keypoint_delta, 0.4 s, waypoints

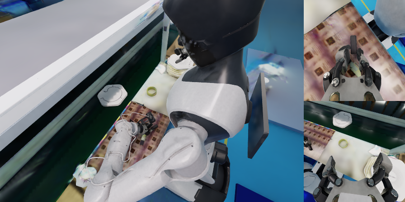R 173 564 812, -84 54 5, 6 1 100, 120. L -5 819 349, 62 70 34, 48 0 -88, 18. Camera 845, 0 81 58, 100 0 0

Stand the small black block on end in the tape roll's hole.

L500456501490501516507500486
